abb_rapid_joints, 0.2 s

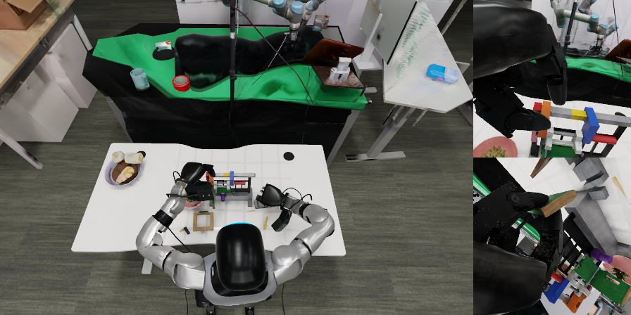R joints -67 -65 108 12 -38 -2 -48, 333 -147 110, 47 1 -88, 19 98 11, 6, tips -8 80 125, 3 95 122, -44 50 62. L joints -47 59 -38 -11 -3 20 -6, 355 83 270, 10 -51 -85, -75 52 -40, 22, tips -14 -73 125, -14 -105 125, -52 -47 58. Camera -146 11 1138, 57 -3 -82, -7 -100 -1
T_ROB_R: MoveAbsJ [-66.5,-64.9,107.8,11.6,-37.9,-2.2,-48.4], vmax, fine, tool0;
T_ROB_R: g_MoveTo 6.3;
T_ROB_R: Set_thumb [-7.9,80.0,124.8];
T_ROB_R: Set_index [3.0,94.7,121.9];
T_ROB_R: Set_middle [-43.7,50.4,62.0];
T_ROB_L: MoveAbsJ [-47.2,58.7,-37.6,-10.8,-3.5,20.0,-6.4], vmax, fine, tool0;
T_ROB_L: g_MoveTo 22.2;
T_ROB_L: Set_thumb [-14.3,-72.9,125.1];
T_ROB_L: Set_index [-13.5,-104.6,124.6];
T_ROB_L: Set_middle [-51.6,-47.3,58.4];

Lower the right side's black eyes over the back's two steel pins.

T_ROB_R: MoveAbsJ [-64.4,-66.7,106.1,11.1,-33.3,-4.6,-53.4], vmax, fine, tool0;
T_ROB_R: g_MoveTo 0.0;
T_ROB_R: Set_index [2.8,95.3,122.1];
T_ROB_L: MoveAbsJ [-45.9,55.0,-38.4,-15.7,-0.1,20.5,-1.0], vmax, fine, tool0;
T_ROB_L: g_MoveTo 19.0;
T_ROB_L: Set_thumb [-14.4,-72.5,125.2];
T_ROB_L: Set_index [-13.5,-104.8,124.6];
